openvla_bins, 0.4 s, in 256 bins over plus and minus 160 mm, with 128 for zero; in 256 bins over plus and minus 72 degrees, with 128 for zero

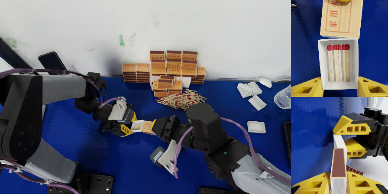R 28 98 561, -75 -6 65, -52 -56 -65, 14. L -46 97 618, 81 48 34, -29 83 -48, 33. Camera 630, -6 -44 -89

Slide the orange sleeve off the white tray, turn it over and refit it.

128 128 128 128 128 128 26 130 132 127 127 128 129 76
